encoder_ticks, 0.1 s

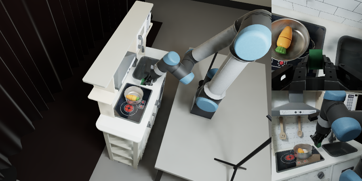R joints -188 -96 152 -174 -89 -22, 398 84 111, 48 -5 -88, 20 -97 17, 24. Camera 180 884 1077, 20 -58 -79, -94 -34 1
-89,955,3773,65,1034,1800,24

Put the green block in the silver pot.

38,1045,3688,52,982,1681,0
